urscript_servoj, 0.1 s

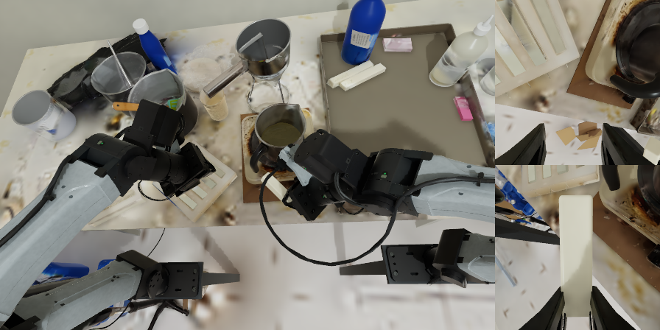R joints 61 76 44 -25 -11 23, 146 -16 162, 12 56 -82, 65 -67 -36, 21. L joints -24 69 50 -53 10 -53, 213 172 180, 20 -29 -93, 38 -86 35, 46. Camera -8 8 727, 39 10 -92, -5 -99 -14
servoj([1.0599, 1.3240, 0.7754, -0.4399, -0.1973, 0.3998]) # right
rq_move(200) # right
servoj([-0.4162, 1.2049, 0.8771, -0.9222, 0.1731, -0.9199]) # left
rq_move(136) # left

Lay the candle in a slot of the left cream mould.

servoj([1.0338, 1.2050, 0.7641, -0.4417, -0.1735, 0.6450]) # right
rq_move(234) # right
servoj([-0.4493, 1.2112, 0.9761, -0.9203, 0.3147, -0.8395]) # left
